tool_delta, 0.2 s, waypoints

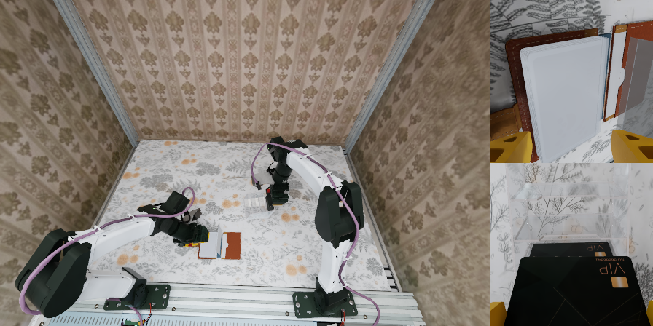R 121 719 467, -15 99 -1, -9 -1 100, 84. L -153 790 297, 56 83 -3, 83 -56 -2, 48. Camera 837, 1 76 65, 100 -1 0

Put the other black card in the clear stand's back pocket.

R498496500502499500498 L500500500500500500501
